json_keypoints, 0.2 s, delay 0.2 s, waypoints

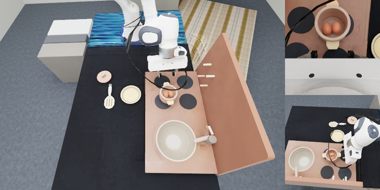R 499 206 154, 42 4 -91, 9 -100 0, 63. Camera 940 91 770, -46 -3 -89, 1 100 -4
{"arm": {"points": [448.1, 201.0, 262.6, 495.0, 247.2, 153.9, 502.4, 164.5, 153.7]}}

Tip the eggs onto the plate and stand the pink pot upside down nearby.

{"arm": {"points": [467.9, 201.7, 219.8, 515.0, 247.6, 111.2, 521.5, 165.0, 110.7]}}
